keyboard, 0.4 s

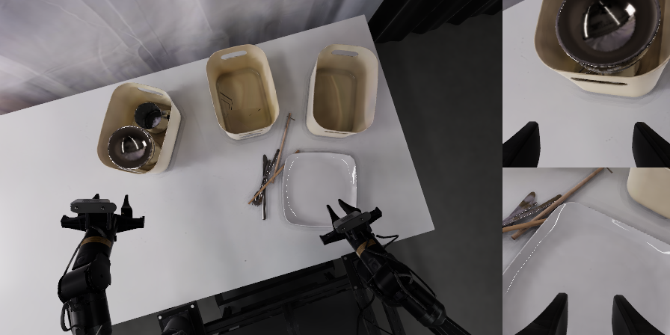R 229 770 -52, -31 71 63, 89 -1 45, 28. L -336 684 -31, -19 76 62, 96 27 -5, 58. Camera 918, 0 100 7, 100 0 0

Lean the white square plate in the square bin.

R> a83 f48 w16 k8 e16 l12 L> a11 r12 s19 i5 q5 z2
